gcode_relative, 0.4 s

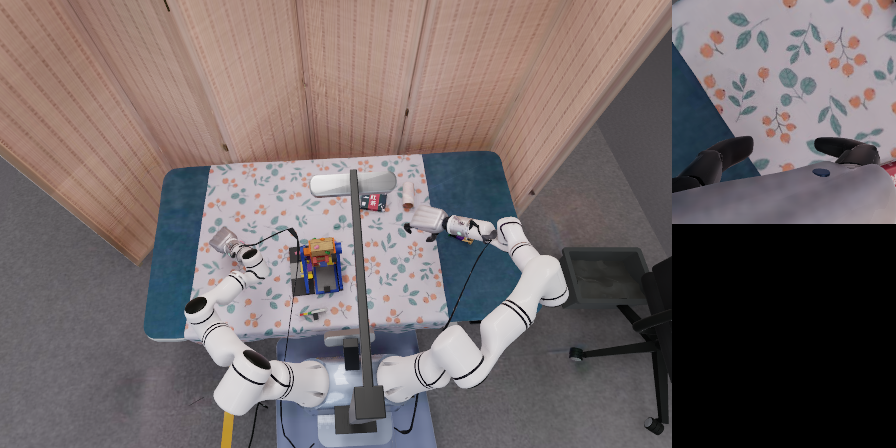R 440 -259 183, -15 12 -98, 53 85 2, 52, tips -10 90 130, -21 132 150, -26 82 95, -39 82 75, -56 86 66. L 511 365 74, 39 -45 -80, 66 75 -10, 43, tips 18 90 121, 37 132 141, 39 81 90, 54 82 79, 65 87 60. Camera -110 31 1359, 46 -1 -89, -7 -100 -2

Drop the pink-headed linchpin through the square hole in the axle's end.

T1 G91 G1 X0.0 Y0.0 Z0.0 A0.0 B0.0 C0.0 S49.8
T2 G91 G1 X5.5 Y12.1 Z-17.6 A2.8 B-1.6 C3.3 S41.7
